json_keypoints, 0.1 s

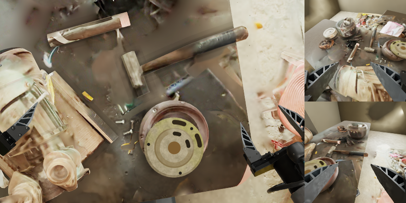R 357 -298 177, 79 21 -57, 27 -96 1, 82. L 483 141 269, 46 -46 -76, -83 -53 -17, 83. Camera 431 -73 866, -1 -2 -100, -16 -99 2
{"right": {"points": [262.0, -323.2, 245.0, 343.5, -248.4, 175.9, 371.0, -346.6, 177.3]}, "left": {"points": [427.7, 196.6, 359.5, 440.2, 113.5, 259.7, 525.1, 168.3, 277.4]}}

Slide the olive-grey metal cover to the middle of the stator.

{"left": {"points": [431.0, 187.9, 367.0, 440.7, 114.8, 259.3, 528.6, 161.3, 284.6]}}
